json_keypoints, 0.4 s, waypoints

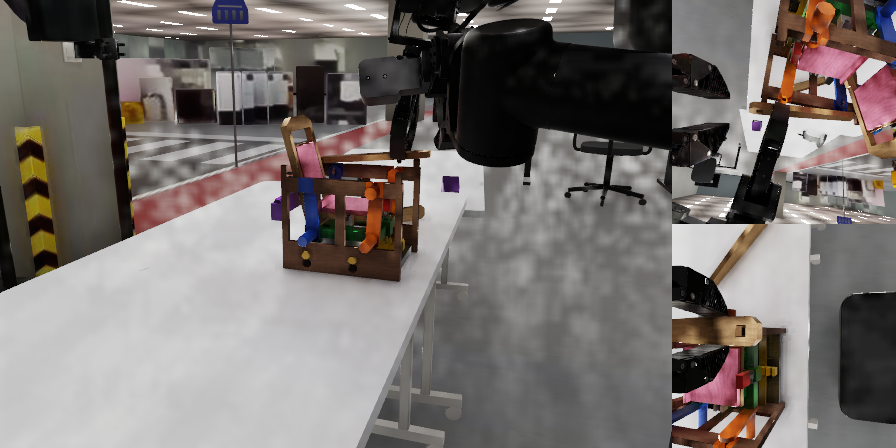R 339 -117 183, 15 0 -99, 3 100 0, 30. L 258 -16 235, 23 -88 -41, 16 -38 91, 26. Camera 174 842 318, 27 -92 -27, -96 -28 0
{"right": {"points": [320.7, -116.5, 302.0, 337.8, -141.4, 183.2, 339.3, -91.6, 183.4]}, "left": {"points": [230.4, 89.5, 284.4, 261.5, -25.1, 255.7, 254.1, -7.4, 213.9]}}

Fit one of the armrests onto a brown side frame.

{"right": {"points": [323.1, -117.2, 301.8, 340.9, -127.0, 183.1, 341.5, -107.0, 183.2]}, "left": {"points": [230.2, 89.4, 284.5, 261.4, -25.2, 255.8, 254.1, -7.5, 214.0]}}
